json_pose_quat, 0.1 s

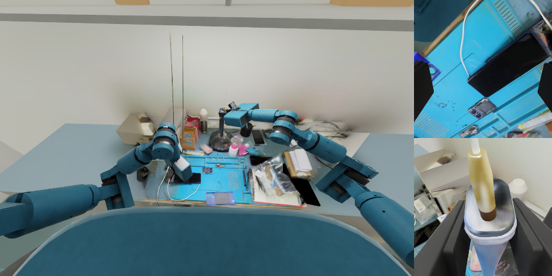R 618 -64 353, 62 66 -42, 73 -68 0, 23. L 371 136 176, 0 0 -100, 68 73 0, 71. Base. Head 0 48. Camera 57 2 782, 68 2 -74, 2 -100 -1
{"right": {"position": [0.618, -0.064, 0.353], "rotation": [0.214, -0.773, -0.337, -0.493], "gripper": 0.023}, "left": {"position": [0.371, 0.136, 0.176], "rotation": [0.000, 0.366, 0.931, -0.002], "gripper": 0.071}, "base": [0.000, 0.000, 0.000], "head": [0.000, 0.838]}

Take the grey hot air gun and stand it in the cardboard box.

{"right": {"position": [0.618, -0.063, 0.353], "rotation": [0.215, -0.772, -0.338, -0.493], "gripper": 0.014}, "left": {"rotation": [0.001, 0.365, 0.931, -0.002], "gripper": 0.072}, "base": [-0.001, 0.010, 0.010]}
